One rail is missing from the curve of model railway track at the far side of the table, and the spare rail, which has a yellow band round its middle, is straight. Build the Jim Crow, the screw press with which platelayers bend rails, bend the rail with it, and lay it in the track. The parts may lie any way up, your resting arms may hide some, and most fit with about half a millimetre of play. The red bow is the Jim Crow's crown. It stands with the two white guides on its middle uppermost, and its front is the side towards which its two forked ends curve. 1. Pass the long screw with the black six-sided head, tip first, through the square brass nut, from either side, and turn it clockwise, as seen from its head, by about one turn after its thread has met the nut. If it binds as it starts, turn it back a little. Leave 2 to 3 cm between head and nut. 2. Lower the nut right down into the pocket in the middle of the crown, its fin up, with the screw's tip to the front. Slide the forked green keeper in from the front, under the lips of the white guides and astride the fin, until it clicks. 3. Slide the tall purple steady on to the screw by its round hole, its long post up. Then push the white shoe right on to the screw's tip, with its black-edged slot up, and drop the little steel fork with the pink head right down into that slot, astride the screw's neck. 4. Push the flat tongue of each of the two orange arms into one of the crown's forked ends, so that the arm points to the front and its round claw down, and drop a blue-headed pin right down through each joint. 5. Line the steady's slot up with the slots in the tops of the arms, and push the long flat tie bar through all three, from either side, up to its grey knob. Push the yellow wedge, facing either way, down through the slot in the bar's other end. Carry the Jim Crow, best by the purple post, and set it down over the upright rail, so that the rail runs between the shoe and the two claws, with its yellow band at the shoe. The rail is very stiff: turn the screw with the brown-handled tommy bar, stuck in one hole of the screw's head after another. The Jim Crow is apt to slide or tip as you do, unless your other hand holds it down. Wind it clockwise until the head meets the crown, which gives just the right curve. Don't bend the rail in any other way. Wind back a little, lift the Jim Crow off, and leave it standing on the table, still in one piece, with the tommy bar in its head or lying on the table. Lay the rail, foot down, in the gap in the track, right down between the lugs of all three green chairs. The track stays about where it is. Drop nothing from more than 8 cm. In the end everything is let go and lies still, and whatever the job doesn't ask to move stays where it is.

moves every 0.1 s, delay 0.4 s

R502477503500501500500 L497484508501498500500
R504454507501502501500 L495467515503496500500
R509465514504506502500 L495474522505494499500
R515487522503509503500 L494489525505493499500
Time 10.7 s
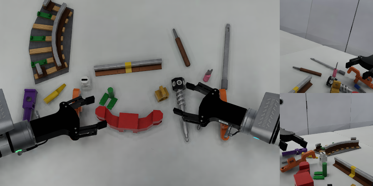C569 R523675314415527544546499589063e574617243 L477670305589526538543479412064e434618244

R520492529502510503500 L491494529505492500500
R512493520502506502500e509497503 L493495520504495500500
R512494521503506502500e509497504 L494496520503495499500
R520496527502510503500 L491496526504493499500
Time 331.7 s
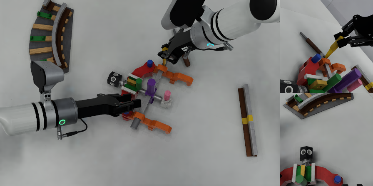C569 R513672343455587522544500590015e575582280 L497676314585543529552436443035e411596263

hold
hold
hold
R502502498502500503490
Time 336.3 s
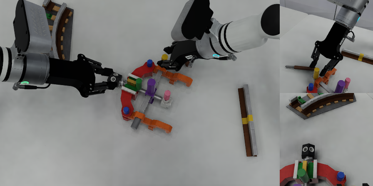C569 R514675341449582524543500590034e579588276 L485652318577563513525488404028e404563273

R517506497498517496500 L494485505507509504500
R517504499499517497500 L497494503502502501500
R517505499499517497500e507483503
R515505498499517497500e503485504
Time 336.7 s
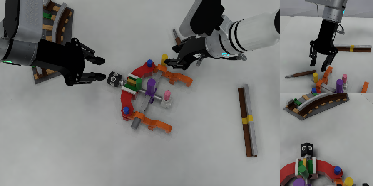C569 R519672339452584526551502586034e586584275 L481644319572569506504505400028e405554275

R513501500501517498500
R513502499501516498500
R515506496500515497500
R512506496500513498500
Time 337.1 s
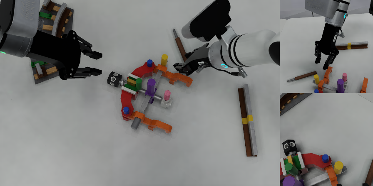C569 R526675337464587534573503568034e590579275 L480641320571570505499508400028e406552275

R507504496501510499500
R505503497500506500500
R504504497500505500500
R505503498500508500500
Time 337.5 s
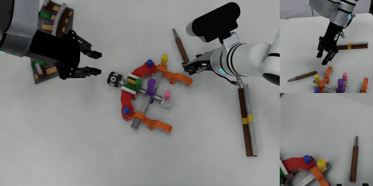C569 R531675337476587542588501548034e591579275 L480641320571570505499508400028e406552275

R506504496500508500500
R506504497501508500500
R505504497500506499500
R501503497
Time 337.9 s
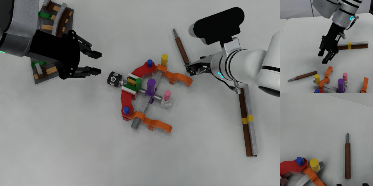C569 R533676337481587546593500537034e591582274 L480641320571570505499509400028e406552275

hold
hold
hold
R496510510500500501500
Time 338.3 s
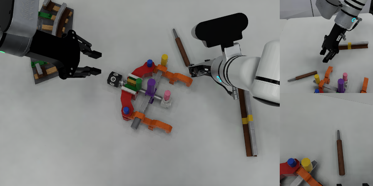C569 R536677336486587548596500528034e590585273 L480641320571570505499509400028e406552275

R493521521500499502500
R491525522
R492514511
R491512508
R494516511
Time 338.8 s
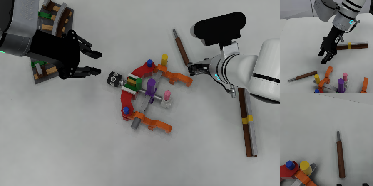C569 R535680339486587548596500528034e588586273 L480641320571570505499509400028e406552275

R495517509
R493513507500500502500
R495510505
R497508504
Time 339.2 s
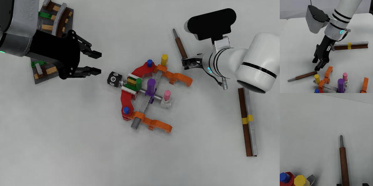C569 R533687345485587548596501529034e581589275 L480641320571570505499509400028e406552275

R497507503
R497507503
R497507503
R497507503
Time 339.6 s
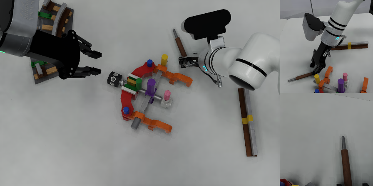C569 R532692348484586548596502529034e576592275 L480641320571570505499509400028e406552275

R498505502
R498503500500500500488
R499502500500500500488
R500501500500500500470
